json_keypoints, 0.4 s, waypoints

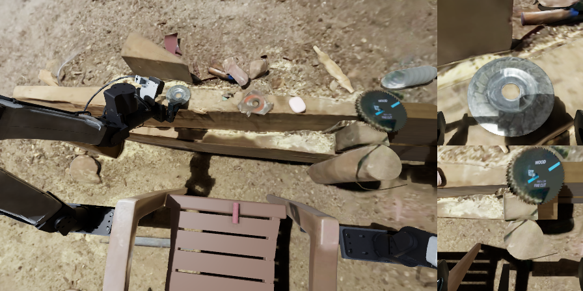R 270 -470 305, 44 1 -90, 1 -100 -1, 98. L 415 233 45, 79 -37 -49, -43 -90 0, 98. Camera 60 1 564, 34 6 -94, 8 -100 -4
{"right": {"points": [216.3, -471.2, 412.8, 269.1, -410.5, 305.9, 270.1, -528.7, 304.7]}, "left": {"points": [320.4, 277.7, 104.3, 389.7, 179.7, 45.2, 440.3, 286.5, 45.6]}}

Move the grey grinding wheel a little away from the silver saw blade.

{"left": {"points": [344.4, 265.4, 66.0, 413.6, 167.4, 7.0, 464.2, 274.2, 7.2]}}
